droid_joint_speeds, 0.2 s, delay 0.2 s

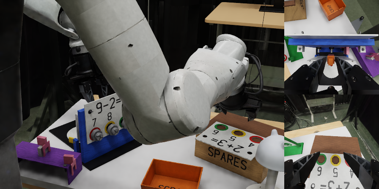R joints -84 -62 95 -82 38 52 -13, 486 -421 141, 57 -14 -81, -26 -96 -2, 70. L joints 9 -78 29 -66 -31 14 -49, 415 -21 148, -12 -24 -96, -89 46 -1, 26. Camera -434 -465 611, 86 30 -42, 33 -94 0

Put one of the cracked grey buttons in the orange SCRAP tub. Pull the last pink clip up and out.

[-0.26, 0.30, -0.21, -0.15, 0.12, -0.33, 0.28, 0.19, -0.07, 0.24, -0.06, -0.32, -0.08, -0.03, 0.02, 0.67]
